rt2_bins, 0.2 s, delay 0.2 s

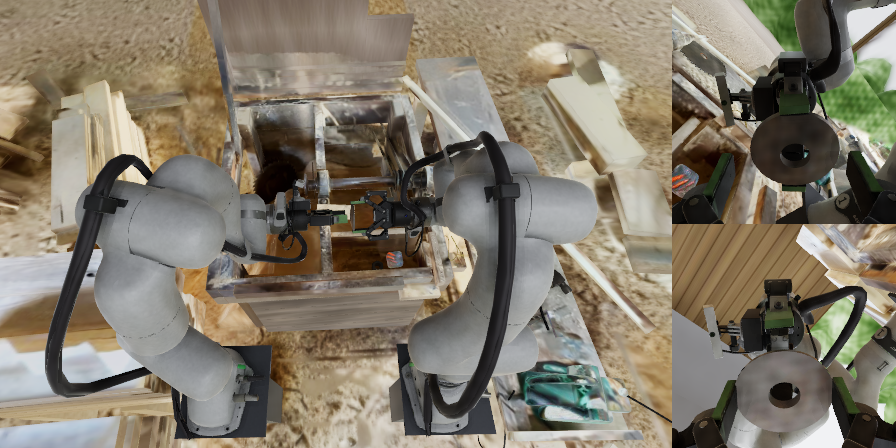R 387 -78 329, -6 100 0, -76 -5 -65, 78. L 390 -63 328, 5 -100 -2, -64 -4 77, 91. Camera -158 -31 1224, 50 0 -86, -1 -100 -1

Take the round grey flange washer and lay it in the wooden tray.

0 128 128 119 112 121 136 148 127 147 130 128 128 128 0
